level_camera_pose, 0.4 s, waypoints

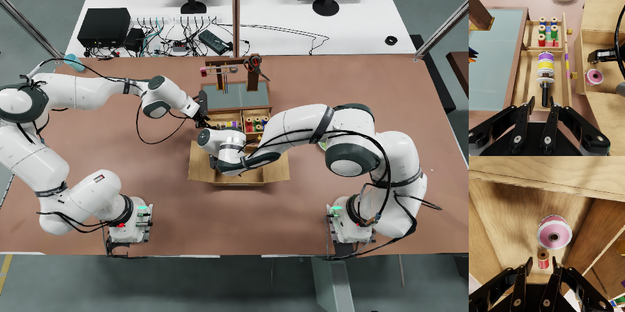R 25 995 364, 42 90 7, -14 -1 99, 50. L -150 926 553, 45 89 3, 7 0 -100, 38. Camera 1027, -1 93 37, 100 1 0
R506749341542590507486499599050 L462732388545589503507500400038

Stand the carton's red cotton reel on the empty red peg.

R506751341542591506486500599050
